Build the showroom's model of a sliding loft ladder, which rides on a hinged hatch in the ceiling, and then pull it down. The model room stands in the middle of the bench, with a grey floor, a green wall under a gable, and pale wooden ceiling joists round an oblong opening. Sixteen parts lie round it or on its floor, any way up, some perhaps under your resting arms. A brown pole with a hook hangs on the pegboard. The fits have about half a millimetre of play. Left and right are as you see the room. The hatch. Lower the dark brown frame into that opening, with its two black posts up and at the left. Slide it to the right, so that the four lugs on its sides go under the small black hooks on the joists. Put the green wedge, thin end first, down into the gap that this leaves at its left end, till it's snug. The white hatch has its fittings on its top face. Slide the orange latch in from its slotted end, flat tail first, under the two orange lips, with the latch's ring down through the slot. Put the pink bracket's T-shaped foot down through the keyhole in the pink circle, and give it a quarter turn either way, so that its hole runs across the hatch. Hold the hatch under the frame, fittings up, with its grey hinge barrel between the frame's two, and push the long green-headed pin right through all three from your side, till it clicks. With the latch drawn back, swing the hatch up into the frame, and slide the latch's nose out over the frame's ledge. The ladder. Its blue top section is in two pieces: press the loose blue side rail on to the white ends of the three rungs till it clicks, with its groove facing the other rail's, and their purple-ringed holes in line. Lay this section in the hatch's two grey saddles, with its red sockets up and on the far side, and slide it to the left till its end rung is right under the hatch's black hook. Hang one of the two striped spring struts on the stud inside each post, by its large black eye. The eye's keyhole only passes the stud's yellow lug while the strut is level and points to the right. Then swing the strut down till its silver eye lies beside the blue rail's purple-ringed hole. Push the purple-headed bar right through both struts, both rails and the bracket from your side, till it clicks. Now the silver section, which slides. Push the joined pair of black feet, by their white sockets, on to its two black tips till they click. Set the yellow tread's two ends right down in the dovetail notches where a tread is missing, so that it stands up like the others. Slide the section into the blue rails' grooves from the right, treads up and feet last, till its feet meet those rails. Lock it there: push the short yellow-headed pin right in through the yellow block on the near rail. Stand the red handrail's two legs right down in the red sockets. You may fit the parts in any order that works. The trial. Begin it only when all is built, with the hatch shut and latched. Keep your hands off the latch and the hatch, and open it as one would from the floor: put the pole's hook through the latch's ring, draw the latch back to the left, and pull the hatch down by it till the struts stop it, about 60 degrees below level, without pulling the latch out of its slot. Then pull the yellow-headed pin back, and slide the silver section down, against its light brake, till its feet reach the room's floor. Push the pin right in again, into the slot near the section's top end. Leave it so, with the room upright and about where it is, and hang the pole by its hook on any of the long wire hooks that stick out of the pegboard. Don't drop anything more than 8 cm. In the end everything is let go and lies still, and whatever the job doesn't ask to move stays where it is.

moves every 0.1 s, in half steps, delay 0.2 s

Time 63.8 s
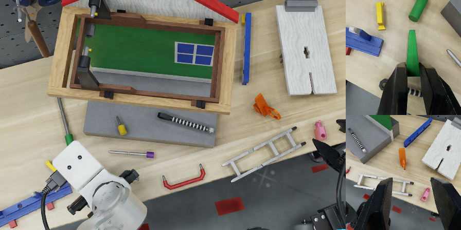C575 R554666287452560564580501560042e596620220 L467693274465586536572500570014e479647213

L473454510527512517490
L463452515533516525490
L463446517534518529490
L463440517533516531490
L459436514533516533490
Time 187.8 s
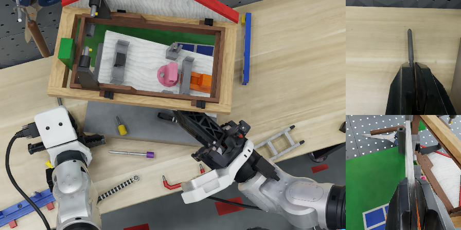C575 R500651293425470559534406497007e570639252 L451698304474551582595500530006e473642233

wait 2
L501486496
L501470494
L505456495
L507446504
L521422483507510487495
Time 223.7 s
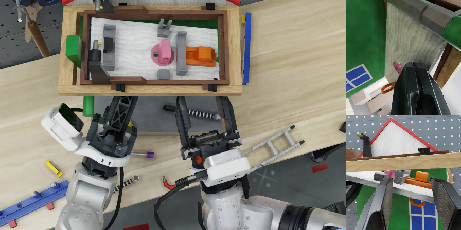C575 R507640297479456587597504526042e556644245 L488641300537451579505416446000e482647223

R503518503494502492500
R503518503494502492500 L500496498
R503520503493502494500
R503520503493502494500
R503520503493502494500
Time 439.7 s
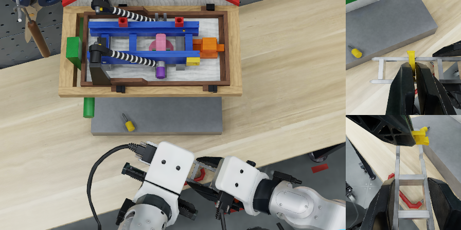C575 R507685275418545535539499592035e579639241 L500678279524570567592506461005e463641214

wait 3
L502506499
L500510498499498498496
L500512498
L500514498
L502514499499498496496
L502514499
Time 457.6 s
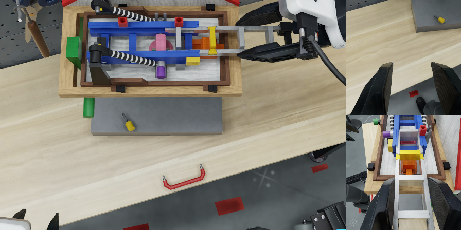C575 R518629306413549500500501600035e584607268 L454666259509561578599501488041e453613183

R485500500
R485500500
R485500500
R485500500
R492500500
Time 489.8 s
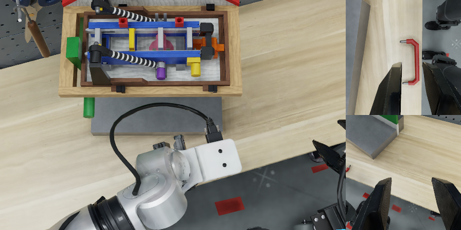C575 R555666286452561563580500560045e601605235 L507689275525596511526505404022e467635241

L509510490494496499500
L506506491
L508502494
L508502494
L508502494
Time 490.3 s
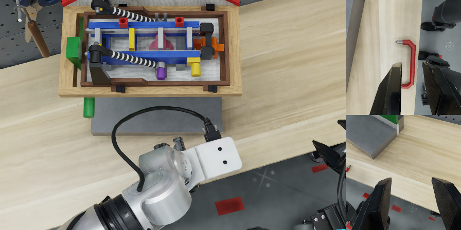C575 R555666286452561563580500560045e601605235 L507691274524597509531501405022e468636241

L508500494
L507500496
L507500496
L505500495
hold
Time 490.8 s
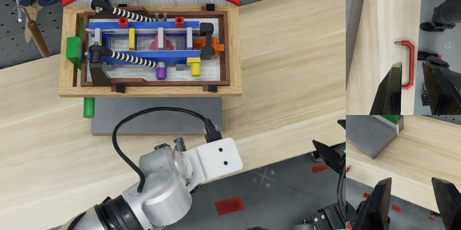C575 R555666286452561563580500560045e601605235 L508691273525597508531500405022e468636241

hold
hold
hold
L501512502
L503520503
L501526504
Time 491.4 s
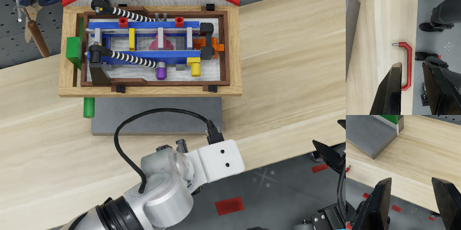C575 R555666286452561563580500560045e601605235 L509691273525596508530500404022e469636241

L497518503
L499514504
L501514502
L501518502
L500518502
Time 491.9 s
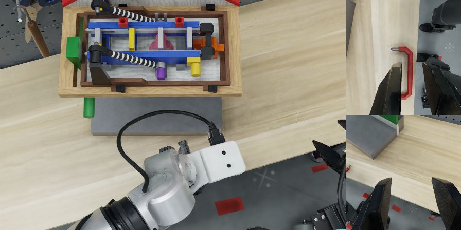C575 R555666286452561563580500560045e601605235 L510695273525596508530500404022e470637240

L500516502
L498512501
L498506501
hold
hold
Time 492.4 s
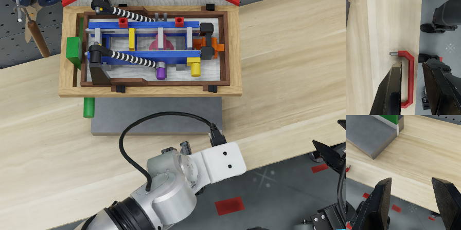C575 R555666286452561563580500560045e601605235 L510698274525596508530500405022e472638240

hold
L498502500500498500478
L500502500500498500478
L500500500500500500491
hold
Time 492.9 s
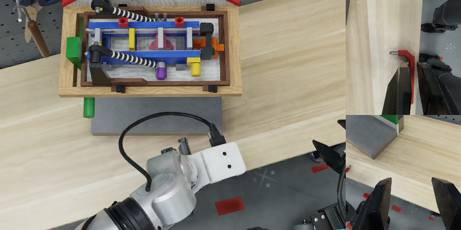C575 R555666286452561563580500560045e601605235 L510698274525596508530500405007e472638240

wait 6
L500486498
L501470496
L504458493
L504454493
L507464496497488487496
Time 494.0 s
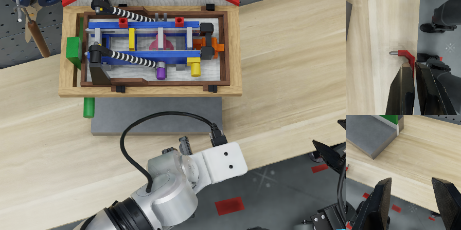C575 R555666286452561563580500560045e601605235 L510695273525596509530501405006e471638240

L508474502496476476496
L508478510494470467496
L508474518496468466496
L510470525497470464496
L512468526497470464496
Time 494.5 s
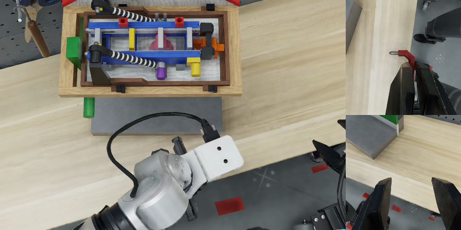C575 R555666286452561563580500560045e601605235 L511689273536593509542493409006e469638237

L508478518498482475496
L501488511499490487496
L505494503
L504498499
L502500499
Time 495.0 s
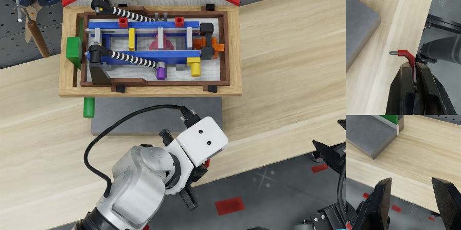C575 R555666286452561563580500560045e601605235 L512685277549586515554484417006e468640234

hold
hold
hold
hold
Le480484513
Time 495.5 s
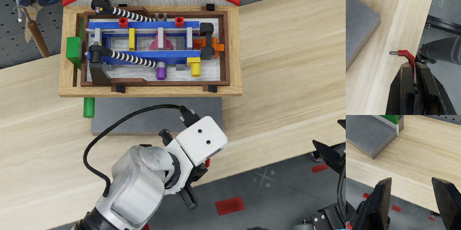C575 R555666286452561563580500560045e601605235 L512685277550585515554483417006e468639234

Le462464527
L504500493e455450538
L509502490e461444542
L504502493e466436545
L492504500
L482504506501492504496
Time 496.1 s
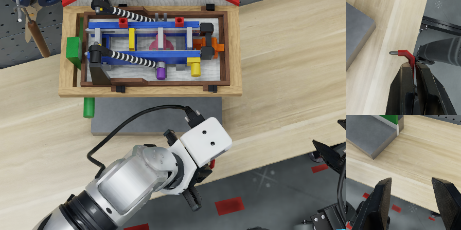C575 R555666286452561563580500560045e601605235 L514684276552584513551482416006e462633240

L480502513502490507496
L481498518505492505496
L486498513503496505496
L495498505
L496500501
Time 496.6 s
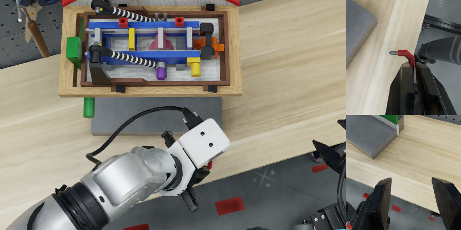C575 R555666286452561563580500560045e601605235 L513685276550585515553483417006e459628243

hold
hold
hold
hold
hold
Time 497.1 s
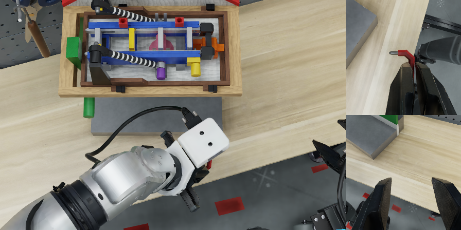C575 R555666286452561563580500560045e601606235 L513685276550585514553483417006e459628243

hold
R487498509508502510500 L504490509497490487496
R475496516515502520500 L506480516496480474496
R465494518522500526488 L507474522494472466496
R460496512524496527488 L509472523495470464496
R449494506524494527486 L509472523493470463496
R444492500524490527491 L509470523493470463496
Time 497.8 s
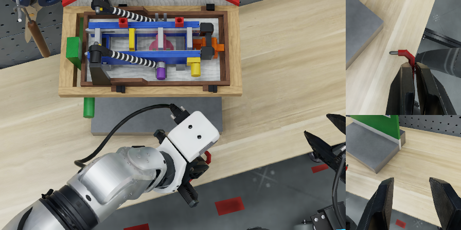C575 R550665289446548570581505559037e599613232 L513683278559579519560474424006e457628240

R435490490525486525495 L507470522493468463496
R429488486525484525500 L505472520495468464496
R423482478525482523500 L505472522494468466496
R422480474523480522500 L504470524496468466496
R446488478515486514500 L504470526494468466496
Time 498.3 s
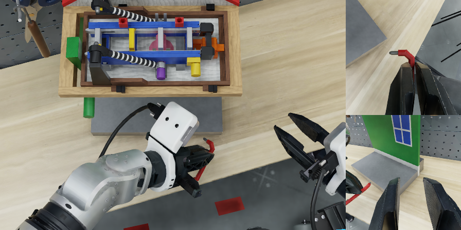C575 R535662289433519572574510566026e593627229 L515678282572561532566451443006e457632234

R472496487507492506500 L508470525495468464496
R490500491 L508470525497468464496
R491498494 L506472524496468466496
R491498496 L506472524496468466496
R491498496 L506472524497468464496
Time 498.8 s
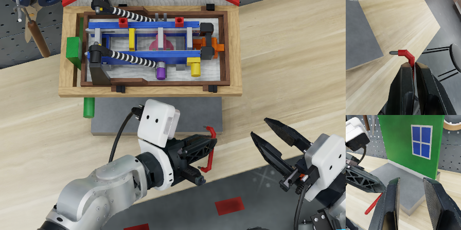C575 R529660287429510569570510571026e589631228 L515673287576545548564433461006e458636228

R495498497 L507472522495468464496
R497498497 L504472524495468464496
L505472522497468464496
L505474522496468466496
L503476519496470466496
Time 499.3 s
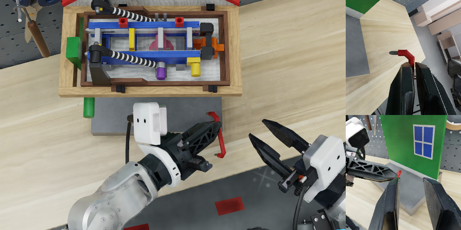C575 R528660287428510569569510571026e589632228 L517668291572529563553418477006e462640224

L504474517496470466496
L504484509498480477496
L504484507497482479496
L507482506498484477496
L507482506498484475496
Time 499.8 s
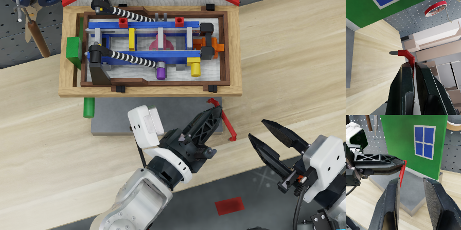C575 R528660287428510569569510571026e589632228 L517664296561517577538408489006e468644220

L507480506498484477496
L507482506498482475496
L507482504498482475496
L508486500500488484496
L509492496500496492496
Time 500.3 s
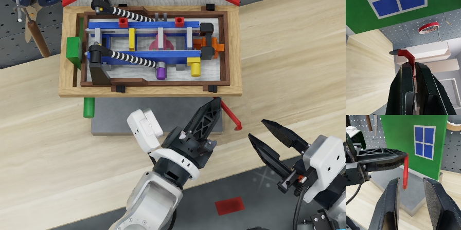C575 R528660287428510569569510571026e589632228 L516661299550508586522403496006e473646218

L512494495
L512494493
L514494493
L514494493
L512496493
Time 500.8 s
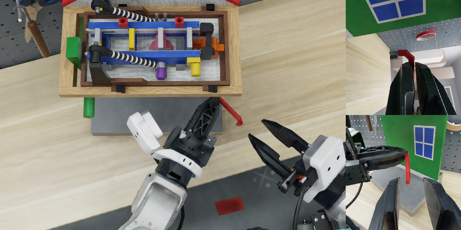C575 R528660287428510569569510571026e589632228 L516660299548507588520402497006e475646217

L510496494
L505498497
hold
hold
hold
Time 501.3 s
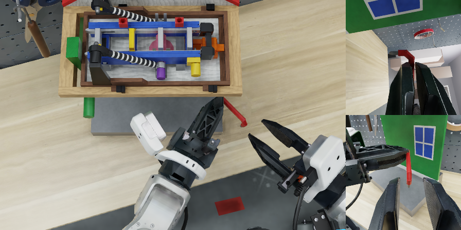C575 R528660287428510569569510571026e588632229 L517660298549506587519402497006e475646217

hold
R487502509
R477504517
R482506514
R486510513497502495494
R486510515497502495494
R483506518
R491504512
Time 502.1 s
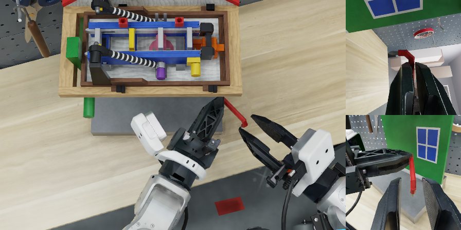C575 R524660289428510568569510571022e587634230 L517660298549506587519402497006e475646217

R493508511
R493508511
R490506514
R490506514
R490506514
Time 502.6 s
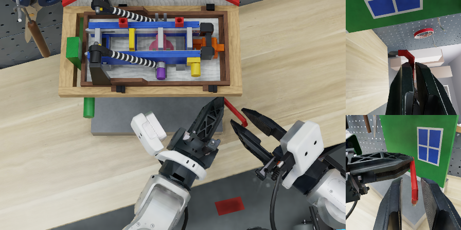C575 R521660292428510568569510572020e585635233 L517660298549506587519402497006e475646217

R496506509
R499506506
R501504504
R501502504
R501502504
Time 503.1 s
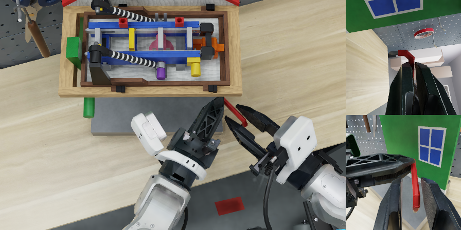C575 R520661293428510568569510572020e584636234 L517660298549506587519402497006e475646217

R501502504
hold
hold
hold
hold
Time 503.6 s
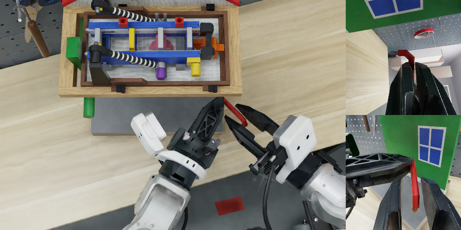C575 R520661293428511568569510572020e583636234 L517660298549506587519402497006e475646217

R500500500500500500480
R500500500500500500480
R499498498500498500493
R497498497500498500495
R499498498500498500495
R499498498500498500495
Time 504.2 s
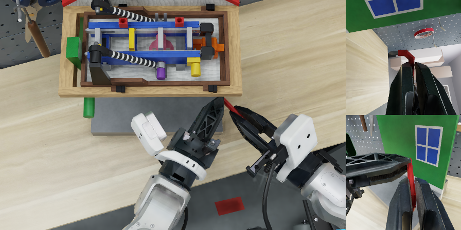C575 R520661294429511569570510571006e584636234 L517660298549506587519402497005e475646217

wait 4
L500500500500500500514
L500500500500500500512
L500500500500500500507
R505504505
R503502503
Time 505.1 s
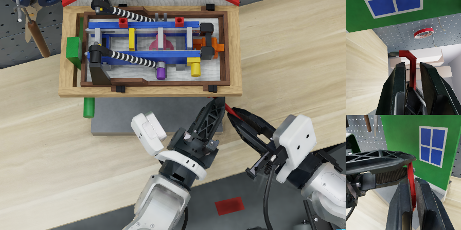C575 R519661293427511567568510572006e584636234 L517660298549506587519402497016e475646217

R503502503
hold
hold
hold
hold
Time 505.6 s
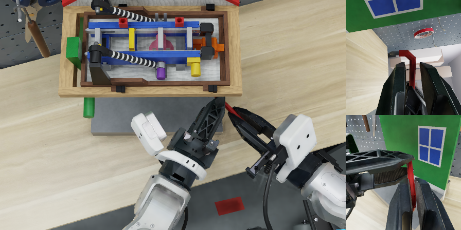C575 R520661293428511568569510572006e584636234 L517660298549506587519402497016e475646216

L493498486
L486498474
L482494465
L482492465
L460500469503496511500
L439510474504492524500
L438512482506492526500
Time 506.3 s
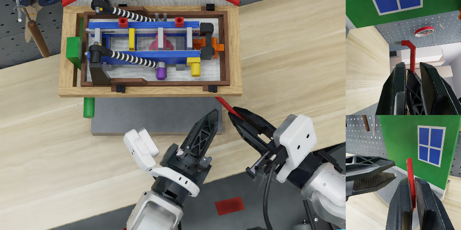C575 R520661293428511568569510572006e584636234 L514660292549508587519402498016e473645211

R484476490502490499495 L442510483505494528507
R468452481505480495495 L443510481505494528507
R455434472506472493495 L438512478504494532500
R457434460506466500495 L432512474503494536507
R466436448505462505495 L425512471502494540507
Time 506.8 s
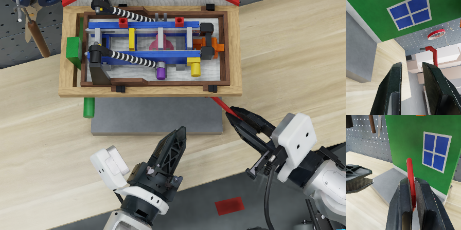C575 R516655291422512561562505578006e586633236 L500664286542516589541409497022e466641204

R477454459502470507495 L444506477502496532500
R489444470504470509495 L446504478502498532507
R498430477506466510495 L439508472501498537506
R502438486506474510495 L448508476498498531500
R491432502505478503495 L454502480499498529506
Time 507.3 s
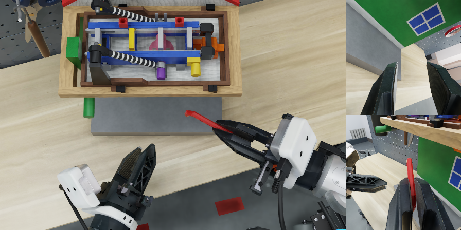C575 R513645284410509543543504590006e591628240 L489667281536525590560420498032e460636199

R484426514508476494495 L452502477498500531506
R483424516507476489495 L449504475497500534500
R480434528501480488495 L450500477498502532506
R475442543499484487495 L452498477498502532506
R471446557500486485495 L451500475496502532500
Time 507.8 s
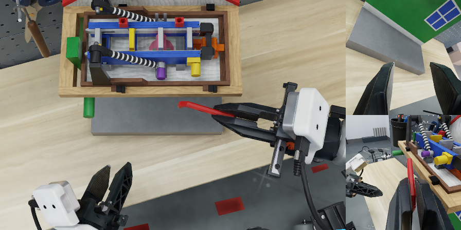C575 R510630285404509525525498597006e593619249 L479669275530534589576435499040e456630194

R485470544497492489495 L465498485498500524500
R484474546494494490495 L465496485498502524500
R476470554494492492495 L461496482497502526500
R468458568495490495495 L455498476496504532500
R480474553495494495495 L467496485498502524500
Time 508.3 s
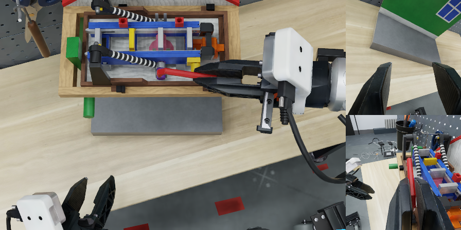C575 R504620293402517513513496599006e588614262 L472669270526542587587450499044e452624192

R480482555494492492495 L467494485498504524500
R472476561494488490495 L463494482495504528500
R466472568497488489495 L459494481495506530500
R481482559497492489495 L466492487496504524500
R495498538498498493495 L463490484497506526500
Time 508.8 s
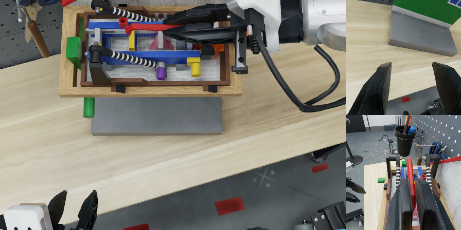C575 R496614304402522501501499600006e576610273 L466669265521550584594466497044e450617190

R503504521 L461490482495506530500
R502500509 L461490482494506532500
R499494506 L471490491498504522500
R499492506 L474490496499504518500
R499490506 L475492494497504518500
